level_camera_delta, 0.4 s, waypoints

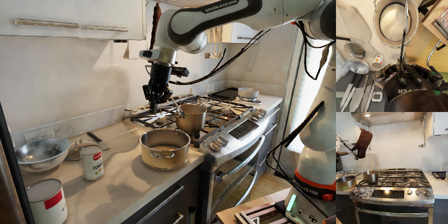R -53 226 683, -20 96 -21, 78 3 -62, 10. Camera 481, 0 33 95, 100 -1 0

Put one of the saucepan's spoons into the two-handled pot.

R471541431501490498490
